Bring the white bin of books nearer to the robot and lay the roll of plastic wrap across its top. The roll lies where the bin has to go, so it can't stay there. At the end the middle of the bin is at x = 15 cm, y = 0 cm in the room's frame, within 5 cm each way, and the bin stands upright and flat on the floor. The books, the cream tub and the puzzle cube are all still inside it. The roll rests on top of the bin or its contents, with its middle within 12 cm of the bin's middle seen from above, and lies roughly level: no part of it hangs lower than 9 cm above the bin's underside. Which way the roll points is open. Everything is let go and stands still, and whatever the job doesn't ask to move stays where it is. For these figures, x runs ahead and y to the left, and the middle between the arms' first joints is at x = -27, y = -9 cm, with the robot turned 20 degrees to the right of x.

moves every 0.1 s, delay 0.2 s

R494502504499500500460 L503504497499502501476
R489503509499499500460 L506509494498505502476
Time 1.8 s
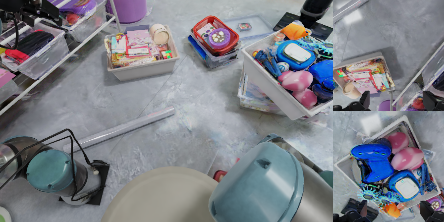C558 R622586360503588547400500508088 L405584384508587549401503510087

R473508521497498500460 L515521484495512504476
R459512533496497500490 L524533476493519506490
R440517547494496499463 L535548464489527509485
R426520558492496499479 L543560456487534511500
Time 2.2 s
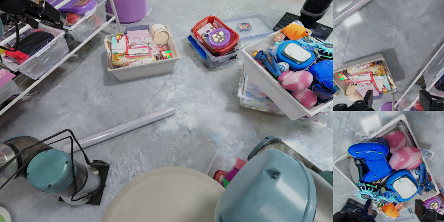C558 R618588363503589546400500507057 L407587382509588547401502516064

R415522566491495499488 L549568449485539513500
R408524571490495499488 L552573445484542514500
R404525573490495499500 L551575445483544514500
R402526574490494499500 L549575446483544515500
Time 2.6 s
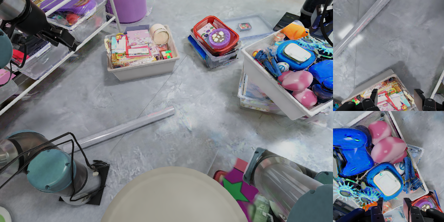C558 R601593378501592540400500503036 L418601372512593534410496543063

R401527574490494499500 L545572450483545515500
R401527574490494499500 L541570453483545515500
R401528574490494499500 L538575456485539513500
R401528575490494499500 L537581457487532511500
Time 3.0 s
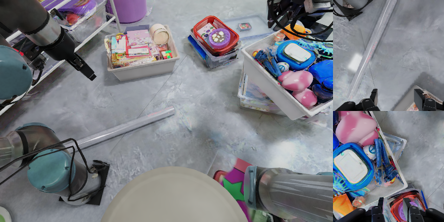C558 R578599395500595531400501498036 L430619359509598516433494574063

R401528574490494499500 L529587464490524508500
R401528574490494499500 L523590470493518506500
R401529574489494499500 L514584479495513504500
R402531573489494499500 L508576485496510503500
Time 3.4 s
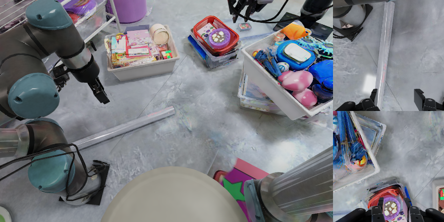C558 R555605414500597523400501493036 L439639349503600504454498589063

R403535572487493499500 L504559490497507503500
R405539572486493499500 L502544494498505502500
R409548569488494499500 L501528496499504501500
R412557567490495499500 L500517498
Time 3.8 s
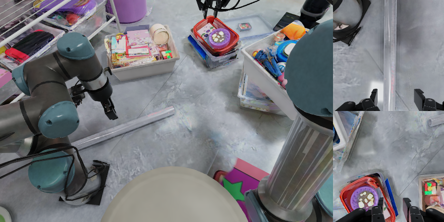C558 R532612432499599514401501487036 L441656346501600501462500592063

R425569558492496499500 L500509499
R436578551493496499500 L500505499
R451576540494496500500 L500502499
R462572531494497500500
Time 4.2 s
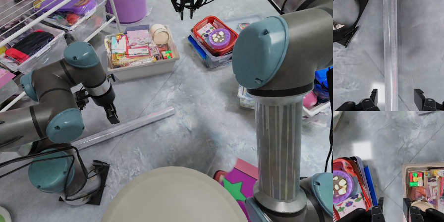C558 R512626448500600505401501483036 L441660346500600500463500593063

R473557522496498500500
R481544515497498500500
R488528509
R493517505
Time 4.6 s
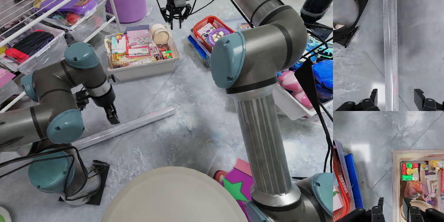C558 R503642455500600501402500481036 L441660345500600500464500593063

R496509503
R498505501
R498503500
R499502500
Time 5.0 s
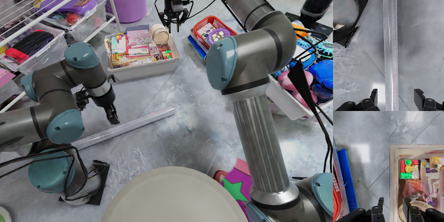C558 R502645457500600500402500480036 L441660345500600500464500593063

hold
hold
hold
hold
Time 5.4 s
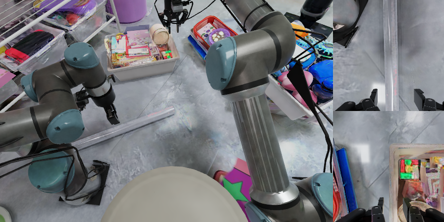C558 R501646457500600500402500480036 L441660345500600500464500593063

hold
R500505500 L500507501
R500510500 L500514501
R500526499 L500534500500499500500
R501539498 L500552500
R501547498 L500564499499498501500
R501551497 L499571499
R501547497 L499566499
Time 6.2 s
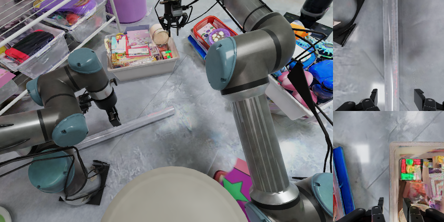C558 R501653457500600500402500480036 L441668346501600500463500593063

R501542498 L498559498
R501532498 L498546498
R501524499 L498534498
R500516499500500500487 L498522499500499500486
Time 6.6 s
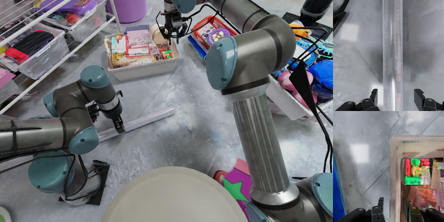C558 R502664456500600500402500480036 L441684346500600500462500593063

R499511499499500500487 L498513499500499500486
R499505499499500500465 L499507499500499500460
R499502499499500500465 L499504499500500500460
R499500499500500500476 L499502499500500500460
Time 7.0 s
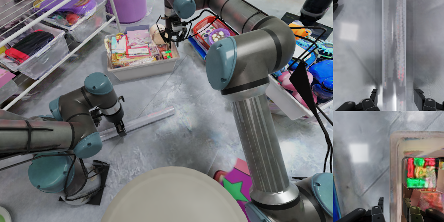C558 R501668456500600500402500480024 L441688345500600500461500592056

R499499499500500500478 L499501499500500500460
R501499500500500499490 L499501500500500500460
R501499500500500499490 L499501500500500500461
R501499500500500499490 L499501499500500500461
